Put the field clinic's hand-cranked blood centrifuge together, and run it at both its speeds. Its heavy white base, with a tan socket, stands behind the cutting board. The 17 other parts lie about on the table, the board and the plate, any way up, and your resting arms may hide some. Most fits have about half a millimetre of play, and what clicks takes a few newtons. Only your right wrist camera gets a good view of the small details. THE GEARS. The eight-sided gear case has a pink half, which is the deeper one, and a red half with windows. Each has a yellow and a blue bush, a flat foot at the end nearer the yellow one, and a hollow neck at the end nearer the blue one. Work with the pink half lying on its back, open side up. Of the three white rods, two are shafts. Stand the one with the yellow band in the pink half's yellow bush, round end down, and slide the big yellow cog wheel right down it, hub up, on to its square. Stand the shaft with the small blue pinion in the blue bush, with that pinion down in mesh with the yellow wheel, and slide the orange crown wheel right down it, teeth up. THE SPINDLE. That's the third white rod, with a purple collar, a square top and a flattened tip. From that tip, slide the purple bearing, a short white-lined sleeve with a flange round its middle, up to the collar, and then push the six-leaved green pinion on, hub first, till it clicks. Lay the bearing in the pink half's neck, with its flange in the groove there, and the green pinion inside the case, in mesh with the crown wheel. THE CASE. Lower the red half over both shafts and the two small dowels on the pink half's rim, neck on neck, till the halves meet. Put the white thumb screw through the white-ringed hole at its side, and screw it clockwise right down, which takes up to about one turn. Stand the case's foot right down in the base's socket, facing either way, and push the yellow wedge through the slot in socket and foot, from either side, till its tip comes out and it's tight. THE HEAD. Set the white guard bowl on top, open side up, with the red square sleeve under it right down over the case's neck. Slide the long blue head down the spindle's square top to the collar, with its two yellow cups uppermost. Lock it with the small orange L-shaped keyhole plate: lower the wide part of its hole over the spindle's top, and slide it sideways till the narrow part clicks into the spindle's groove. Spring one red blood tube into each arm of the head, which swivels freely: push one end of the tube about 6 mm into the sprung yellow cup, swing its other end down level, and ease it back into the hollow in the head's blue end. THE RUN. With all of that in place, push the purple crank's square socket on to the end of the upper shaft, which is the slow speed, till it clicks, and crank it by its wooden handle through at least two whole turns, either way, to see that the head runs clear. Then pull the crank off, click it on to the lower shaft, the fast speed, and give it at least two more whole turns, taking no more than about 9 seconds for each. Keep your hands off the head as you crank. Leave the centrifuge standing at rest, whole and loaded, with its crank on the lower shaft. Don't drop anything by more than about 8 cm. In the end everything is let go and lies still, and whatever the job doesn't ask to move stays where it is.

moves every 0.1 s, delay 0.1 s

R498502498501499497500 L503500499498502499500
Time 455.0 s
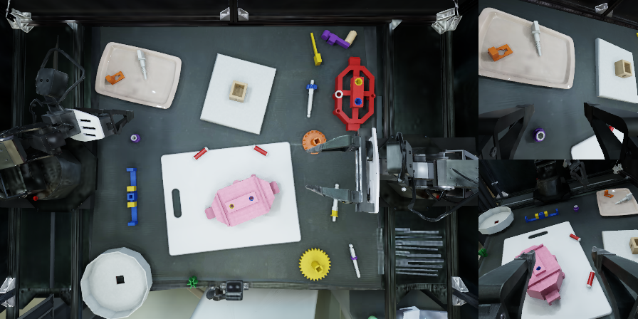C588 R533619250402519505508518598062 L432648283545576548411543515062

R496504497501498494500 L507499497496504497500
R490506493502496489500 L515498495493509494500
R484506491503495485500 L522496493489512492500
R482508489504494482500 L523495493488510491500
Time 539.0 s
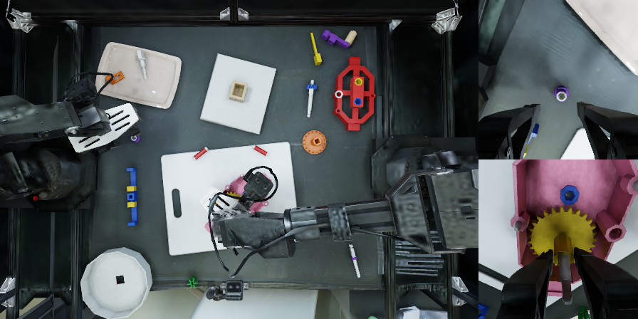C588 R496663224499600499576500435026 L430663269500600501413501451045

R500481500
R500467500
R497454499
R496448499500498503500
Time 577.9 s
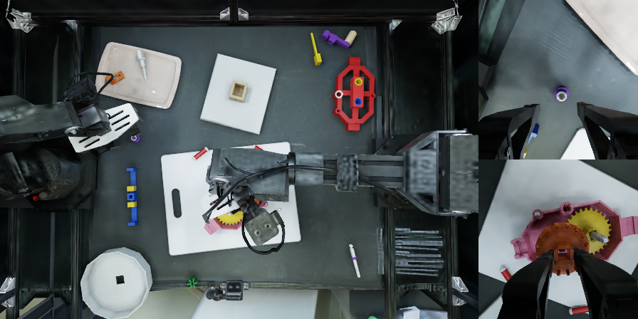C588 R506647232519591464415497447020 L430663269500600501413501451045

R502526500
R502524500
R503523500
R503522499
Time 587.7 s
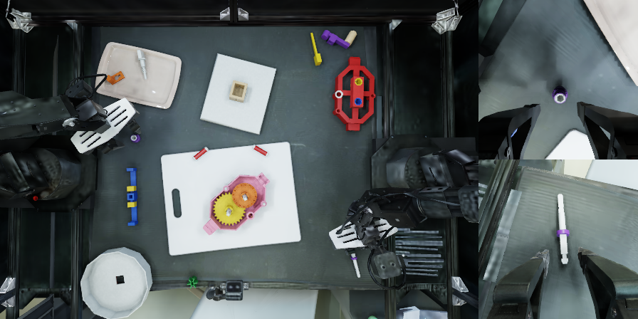C588 R581670194519571432403501475031 L430665270506600495423502436045

R499509494 L499516500498494499500
R498506496 L499514500499497500500
R497503497 L498510500
R498502497 L498509499
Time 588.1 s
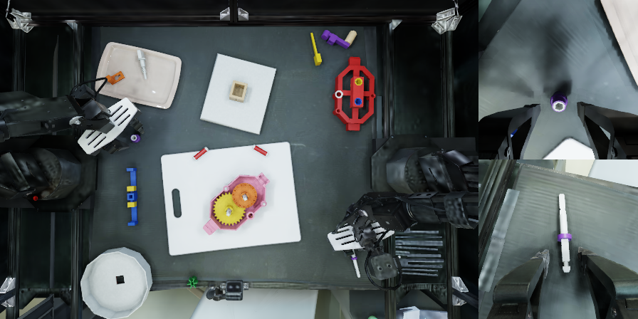C588 R581673191519570431403502475031 L431670270508599493428501431045

R498503497 L498509499
R499504498 L498509499
R500504499 L498509499
R499503500 L498509498
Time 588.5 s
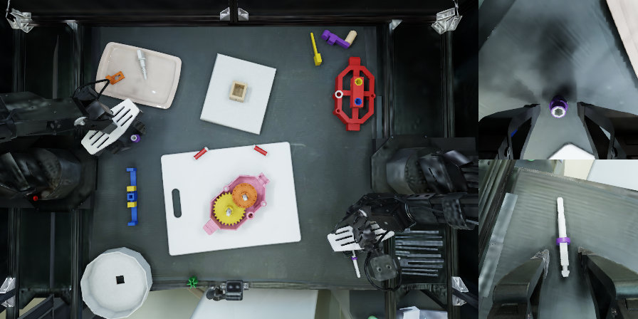C588 R581673190519569431403501475031 L431673270508599493428501431045

R499503500 L498506498
R499504501 L497504498
R499504501 L497503498
R499503501 L497502498
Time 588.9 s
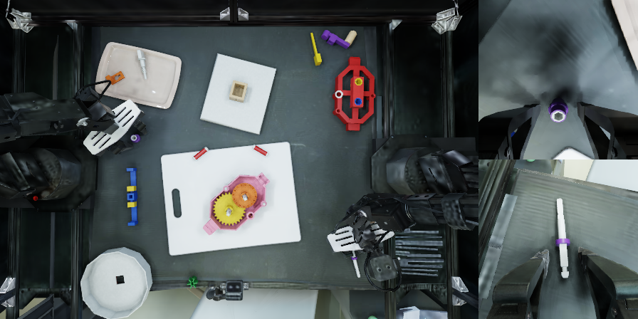C588 R581673190519569430403501476031 L431674270508599493428501430045

R499503501 L498501499
R499503501 L498501498
R499503501 L498501498
R499503501 L497502498
R499503501 L497502498
R499503501 L498501498
R499503501 L498501498
R499503501 L498501498
R499503501 L498501498
R499503501 L497502498
R499503501 L498501498
R499504501 L497501498
R499504501 L497501498
R499504501 L497502498
R499504502 L497502498
R499504501501498501469 L497502498499500500460
R499504502501498501469 L498501499500500500460
R497505502502499501482 L498501499500500501468
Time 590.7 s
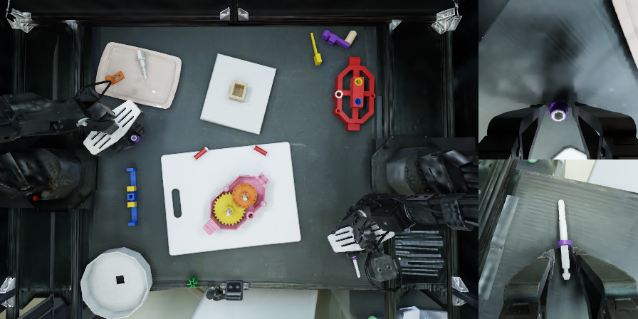C588 R582673190520569430403502474007 L431674270509599493428501431021

R496504503502500501494 L498501500500500501479
R496504503502500502495 L497501500500500501479
R495503503502500502495 L497501500500500501479
R495504503 L497501499
R495504503 L497501499
R495504503 L497501500
R495504503 L497502500
R495504503 L497501500
R495504503 L497501499
R495504503 L497501499
R495504503 L497501499
R495504503 L497502499
R495504503 L497502500
R495504503 L498501500
R495504503 L497501499
R495504503 L498501500
R495504503 L498501500
R495504503 L498501500
R495504503 L498501500
R495504503 L498501500
R495504503 L498501500
R495504503 L498501500
R495504503 L498501500
R495504503 L498501500
R495504503 L497501499
R495504503 L498501500
R496498503 L498501500
R496493503 L498501500
R496478502500500501495 L498495500
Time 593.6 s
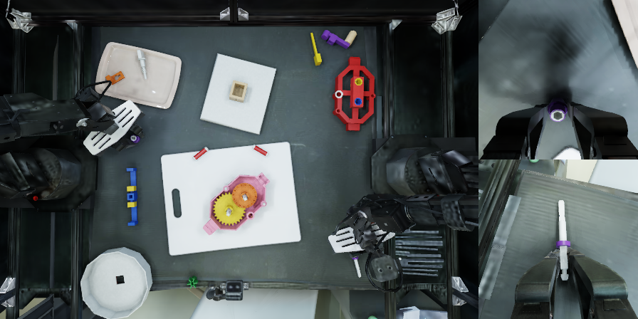C588 R582673190520569431403502474007 L431674270508599493428502431021

R497465500498501501495 L499489500
R490455503496503501495 L501478499500501500490
R483451507495505502495 L505468499502501498490
R473456513495507502495 L511469499505503497490
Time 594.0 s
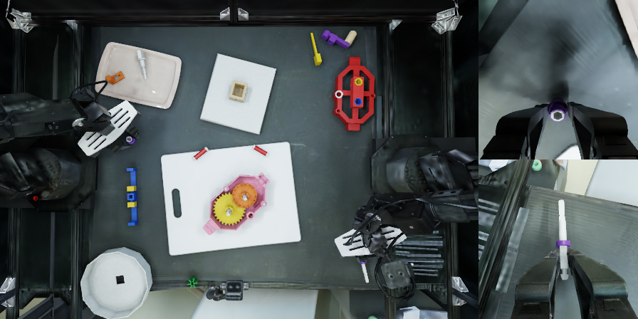C588 R582662191520568429403503476007 L429671269505600492428498431021

R468463516495507503495 L514476496507506498490
R467468518495508503495 L515481494508507498490
R475478512497506502495 L512486497506505498490
R474481513497506502495 L513489496507506498490
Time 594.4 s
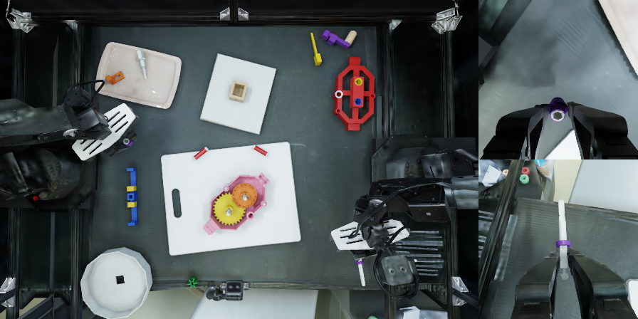C588 R574651196513564424401501484007 L430665266504600498424502435021

R469480516497506502495 L515490494509507498490
R462478521496508502495 L518489490511510498490
R471484517497506501495 L516490493509508498490
R471486517498505501495 L516490493509508498490
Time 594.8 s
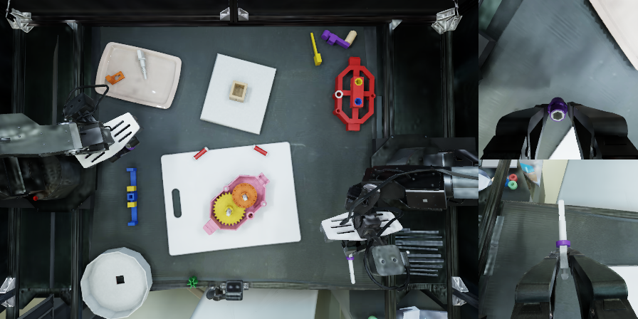C588 R565645201508561421400500490007 L433663264503600508419507442021

R467485519497505501495 L516490492509508498490
R461484523497507501495 L517490489511510498490
R471488518498506501495 L514492492508507499490
R471489518498505502495 L515492492508507499490
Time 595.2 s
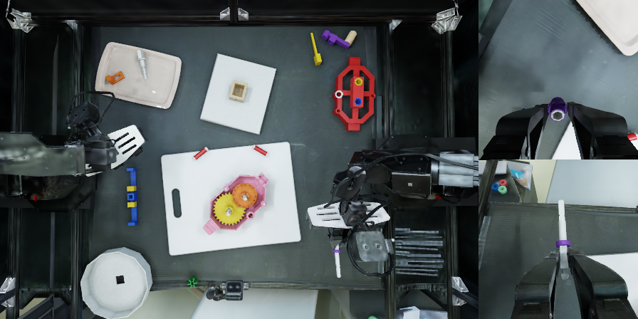C588 R555640207503558419400500496007 L436662261503598520413513452021

R467489520497505502495 L515492491509508499490
R460488525497507502495 L517491487510510499490
R469489519498505502495 L514492490507508499490
R469490519498505502495 L514492491507507499490
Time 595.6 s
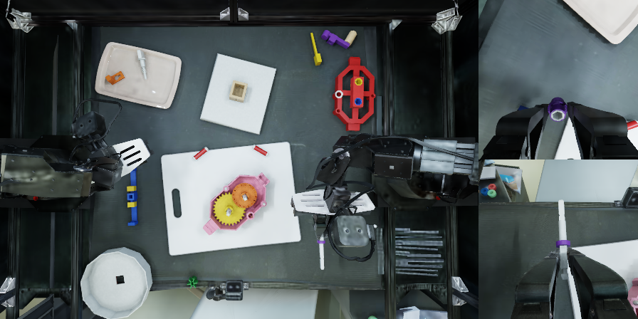C588 R545638213499556417400500501007 L438661258504595530409516462021

R466491521497505501495 L515491490509507499490
R460490526497507502495 L517490487511510499490
R470491520498506502495 L514492489507508499490
R469492520498506502495 L514492490507507499490
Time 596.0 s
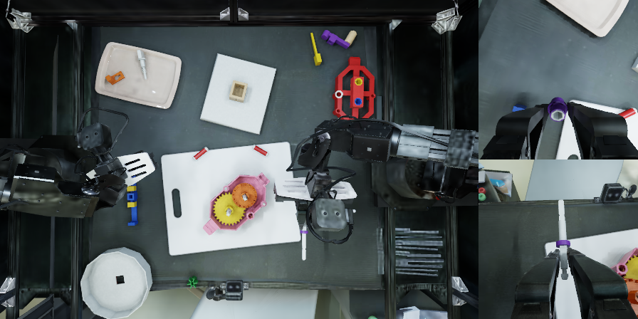C588 R536637218495553416400500505007 L441660255505592539406518470021

R466493522497506501495 L515491489508507499490
R460493526497507501495 L516490485510510499490
R470493521498505502495 L513492489507507499490
R470493521498505502495 L513492489507507499490
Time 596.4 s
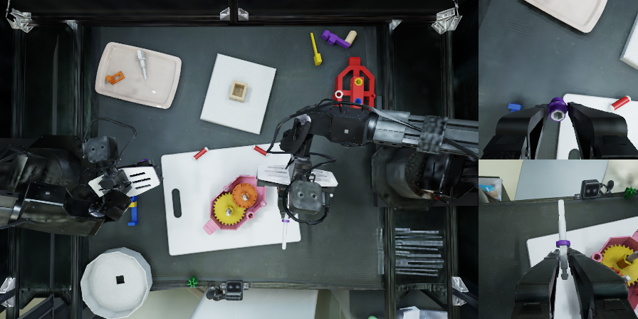C588 R526636224491551414401501511007 L443659253507588548404519480021

R466494523498506502495 L514491489508508499490
R460495527497507502495 L515491485510510499490
R471494522498506503495 L513492488507507499490
R470495522498506503495 L513492488507507499490
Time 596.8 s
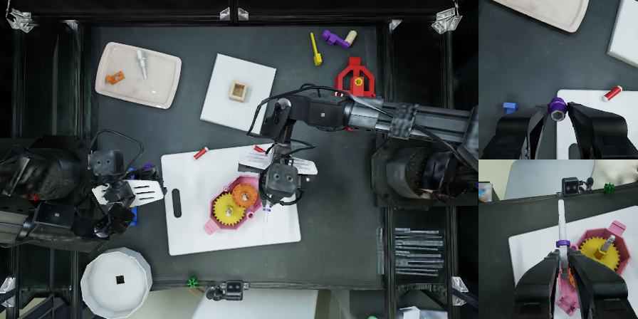C588 R515637230486548413401501516007 L446657249511581557402518493021

R466496523498506503495 L514491488508507499490
R461498527497507502495 L515490484510509499490
R471496522498505502495 L512492487507507499490
R471497523498506503495 L512492488507507499490
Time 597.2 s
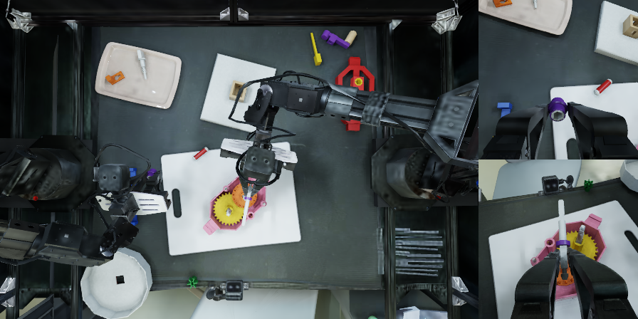C588 R505639236482545413402502522007 L449656246515575564402517503021

R467499524498507503495 L514491487508508499490
R462500528497508503495 L515491485510509499490
R472497522498506503495 L512492487506507499490
R472499522498506503495 L511492487506507499490
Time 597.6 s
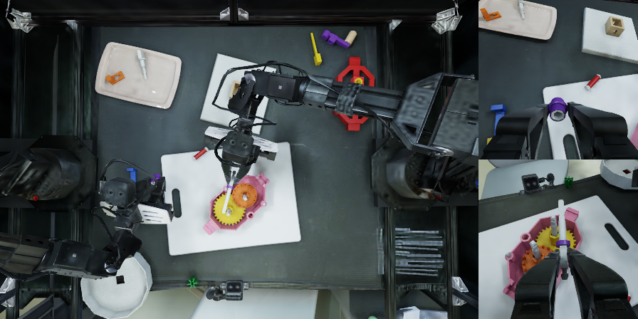C588 R496641241477542412404503527007 L452655244519569570402515512021

R469502524498507503495 L513491487508508499490
R464505527497509503495 L514490484510509500490
R473500523498507503495 L511491486507507500490
R474503522498508503495 L512491486507508500490
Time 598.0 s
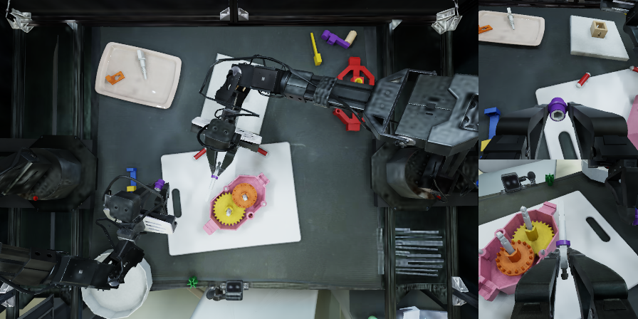C588 R486647247471539413406504533007 L455654241525561576403511523021

R473507522498508503495 L513490485509509500490
R473509522497509503495 L514490484510510500490
R481500518499506504495 L510492487506507499490
R485500516499506504495 L511492488506507500490
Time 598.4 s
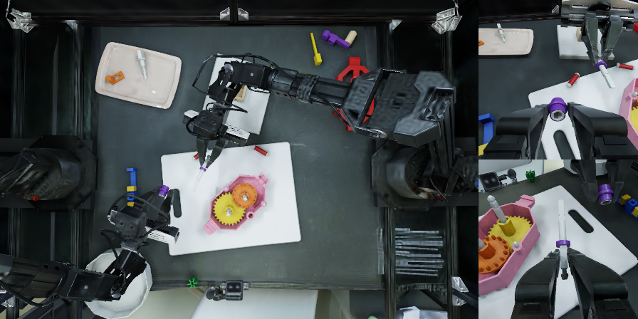C588 R480653251466536413408506539007 L457653238530553579405507531021

R486500514499505504495 L512491488507508500490
R487502514499505503495 L512491487508508500490
R489497514500505504495 L509492487505506499490
R491495512501504504495 L510493492504506499490
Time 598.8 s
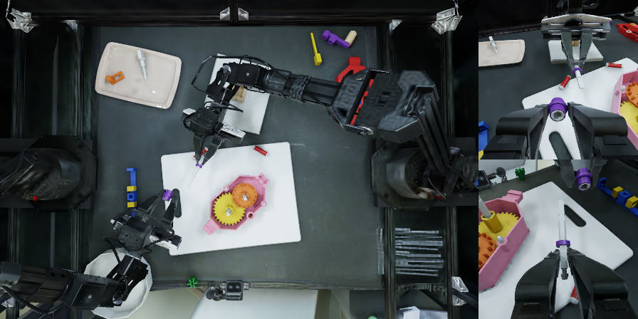C588 R477657253463534414410507542007 L460652235536546581408502539021

R492494511501503504495 L512494496504506500490
R493493510501502504495 L510495497503504500490
R494491510501502504495 L509496499
R494491510501502504495 L508496502
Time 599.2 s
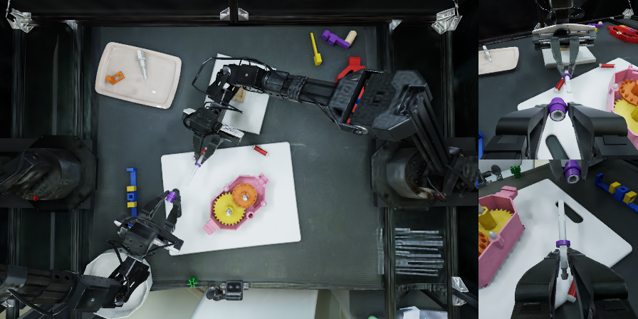C588 R477660253461533414410507543007 L462652235540542581410499544021

R494490510501502504495 L508497504
R494491510502502504495 L506497503
R494490510502502504495 L504496501
R495489510502502504495 L503496500
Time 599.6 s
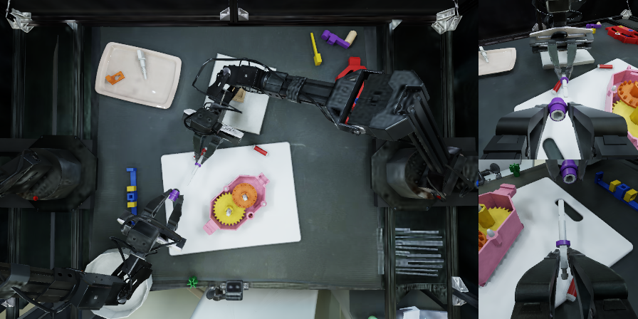C588 R476661253461533414410507544007 L464652236540542581411500545021

R495488510501502503495 L503495500
R495487510501502503495 L503495500
R495487509501502503495 L503496500
R495486510501502504495 L503496500
R495486510501502504495 L503496500
R495486510501502504495 L503496500
R495487510502502503495 L503496500
R495487509502502503495 L502496499
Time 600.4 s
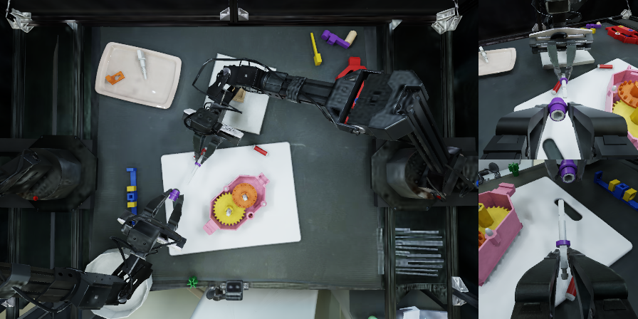C588 R476662253461533414410507544007 L464652236540542581411499545021

R495487509501502504495 L502496499
R496486508501501503495 L502496499
R496487508501501503495 L502496499
R496487509501501503495 L502496498
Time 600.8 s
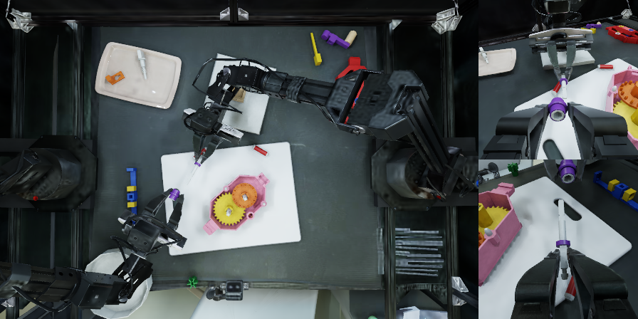C588 R476662253461533414410507544007 L464652236540542581411499545021

R496488508501502503495 L502496498
R496488508501502503495 L501497499
R497488508501502503495 L500498499
R498489508 L501497499
R498490507 L500498499
